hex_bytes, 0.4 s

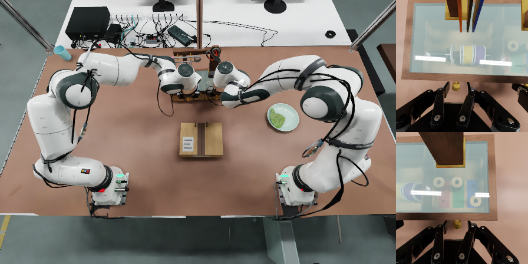R 111 965 626, -1 98 20, 100 0 7, 52. L -70 960 610, -2 98 21, 100 1 7, 50. Camera 1027, -1 93 37, 100 1 0

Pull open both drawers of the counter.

8048048048008008006A180981280A8038057F96EE
